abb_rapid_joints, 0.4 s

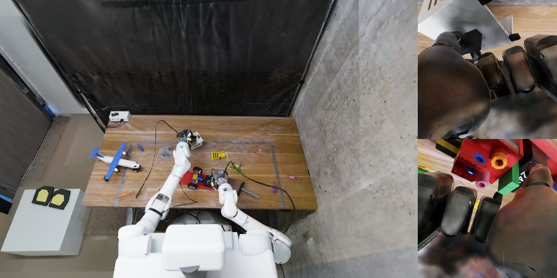R joints -55 -41 -42 -136 -66 -54 39, 444 -81 77, 10 22 -97, -97 26 -4, 49, tips -32 -132 241, -30 -192 242, -7 -144 142, 13 -146 138, 32 -150 128. L joints 25 -3 26 -67 58 35 -18, 749 37 97, 27 -43 -87, 83 55 -1, 11, tips -29 158 228, -31 178 229, -12 152 144, 5 158 133, 24 162 123. Camera -106 -29 1373, 55 -2 -83, -2 -100 2
T_ROB_R: MoveAbsJ [-55.4,-40.7,-42.5,-135.6,-66.4,-54.4,38.7], vmax, fine, tool0;
T_ROB_R: g_MoveTo 49.0;
T_ROB_R: Set_thumb [-32.2,-131.9,240.8];
T_ROB_R: Set_index [-29.7,-191.6,242.2];
T_ROB_R: Set_middle [-7.5,-144.1,141.8];
T_ROB_R: Set_ring [12.5,-146.0,137.6];
T_ROB_R: Set_little [32.2,-149.7,128.1];
T_ROB_L: MoveAbsJ [24.8,-2.9,26.3,-67.4,57.9,35.2,-18.1], vmax, fine, tool0;
T_ROB_L: g_MoveTo 11.3;
T_ROB_L: Set_thumb [-29.1,158.1,227.9];
T_ROB_L: Set_index [-31.3,178.3,229.3];
T_ROB_L: Set_middle [-12.2,152.4,143.9];
T_ROB_L: Set_ring [5.3,158.4,133.0];
T_ROB_L: Set_little [24.1,162.5,123.1];

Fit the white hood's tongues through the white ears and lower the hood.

T_ROB_R: MoveAbsJ [-54.3,-42.4,-41.7,-139.5,-68.2,-55.9,43.3], vmax, fine, tool0;
T_ROB_R: g_MoveTo 52.1;
T_ROB_R: Set_thumb [-32.1,-132.0,240.8];
T_ROB_R: Set_index [-29.6,-191.4,242.2];
T_ROB_R: Set_little [32.1,-149.7,128.0];
T_ROB_L: MoveAbsJ [30.5,2.9,27.5,-86.8,59.6,35.8,-30.3], vmax, fine, tool0;
T_ROB_L: g_MoveTo 0.0;
T_ROB_L: Set_thumb [-29.2,157.8,228.0];
T_ROB_L: Set_middle [-12.2,152.3,144.0];
